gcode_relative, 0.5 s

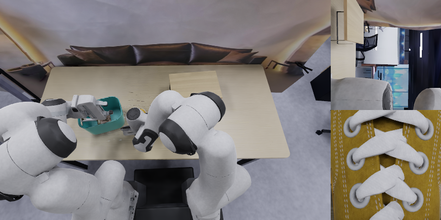R 337 111 31, 0 -2 -100, 8 -100 2, 68. L 376 240 305, -1 -100 0, 0 0 100, 76. Camera -14 -26 1065, 44 -1 -90, -4 -100 -1

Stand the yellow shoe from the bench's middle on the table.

T1 G91 G1 X0.0 Y0.1 Z0.3 A-0.2 B0.0 C-0.1 S78.0
T2 G91 G1 X0.0 Y0.0 Z0.0 A0.0 B0.0 C0.0 S77.6
